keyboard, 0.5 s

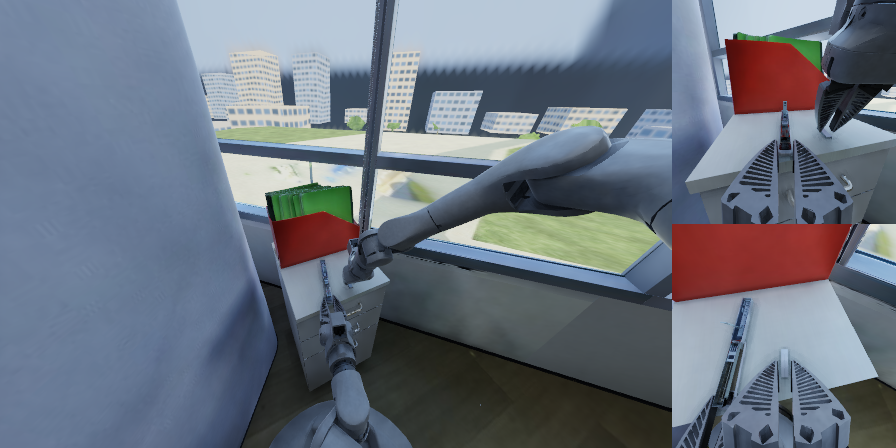R 60 610 525, -12 89 44, 97 1 25, 22. L -20 624 447, -18 20 96, 98 0 18, 26. Base. Camera 637, 0 54 84, 100 -1 0

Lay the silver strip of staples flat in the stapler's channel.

R> d1 f3 w2 L> x11
